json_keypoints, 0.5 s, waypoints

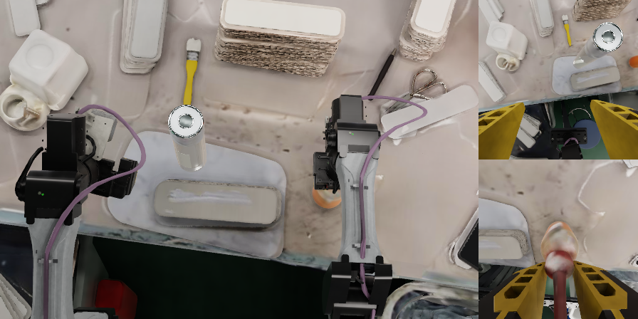R 402 -136 132, -2 0 -100, 24 -97 0, 34. L 277 281 297, 47 2 -88, 2 -100 -2, 94. Camera -16 -40 1476, 29 7 -95, 26 -96 1
{"right": {"points": [403.7, -135.8, 251.5, 395.1, -110.2, 131.6, 408.1, -162.2, 131.5]}, "left": {"points": [221.0, 277.6, 403.6, 277.8, 223.4, 296.3, 275.9, 337.7, 298.5]}}

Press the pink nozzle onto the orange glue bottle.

{"right": {"points": [399.8, -135.6, 241.1, 398.2, -126.6, 121.0, 403.1, -146.0, 121.2]}, "left": {"points": [221.0, 277.6, 403.6, 277.8, 223.4, 296.4, 275.9, 337.7, 298.5]}}
